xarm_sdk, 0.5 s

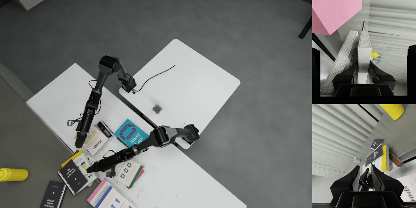R 498 -121 248, 88 43 -21, 4 -51 -86, 29. L 557 -5 148, 87 -46 -15, 17 0 98, 22. Camera 338 294 1181, -29 -26 -92, -66 75 0
right.set_servo_cartesian([498.2, -121.2, 247.8, -104.0, -27.7, -57.6])
right.set_gripper_position(245)
left.set_servo_cartesian([556.9, -5.3, 147.8, 98.9, 4.4, 62.8])
left.set_gripper_position(187)

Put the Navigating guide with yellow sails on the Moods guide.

right.set_servo_cartesian([551.2, -91.2, 218.5, -125.9, -44.6, -43.1])
right.set_gripper_position(85)
left.set_servo_cartesian([561.2, 10.9, 153.9, 98.5, 2.2, 67.6])
left.set_gripper_position(0)
